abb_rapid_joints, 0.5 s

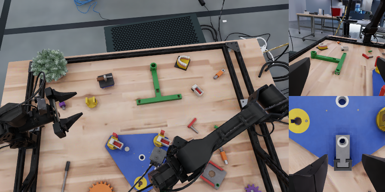R joints 28 117 93 -58 11 58, -160 -65 85, 10 20 -97, 85 -52 -2, 43. L joints 13 -1 0 -1 -5 -5, 63 224 185, 29 -96 -3, -95 -29 8, 80. Camera -247 8 884, 41 -3 -91, -10 -99 -2
T_ROB_R: MoveAbsJ [27.6,117.3,93.2,-57.5,10.6,57.5], vmax, fine, tool0;
T_ROB_R: g_MoveTo 43.2;
T_ROB_L: MoveAbsJ [13.2,-0.7,0.1,-0.6,-4.6,-4.8], vmax, fine, tool0;
T_ROB_L: g_MoveTo 79.8;

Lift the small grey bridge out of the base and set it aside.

T_ROB_R: MoveAbsJ [28.6,119.5,94.5,-57.9,11.3,58.3], vmax, fine, tool0;
T_ROB_R: g_MoveTo 41.8;
